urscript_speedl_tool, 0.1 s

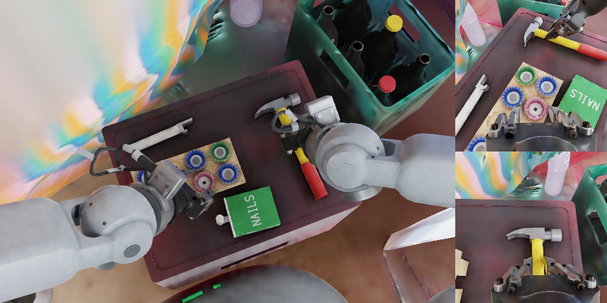R 116 1033 344, -20 87 46, 91 -1 41, 18. L -45 988 222, 32 86 38, 76 0 -65, 43. Camera 1389, 0 96 27, 100 0 0

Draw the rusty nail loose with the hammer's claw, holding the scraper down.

speedl(in_tool([0.107, -0.002, -0.178, 0.00, 0.04, 0.00]), a=5) # right
rq_move(255) # right
speedl(in_tool([0.052, -0.032, -0.090, 0.01, 0.00, 0.04]), a=5) # left
rq_move(144) # left
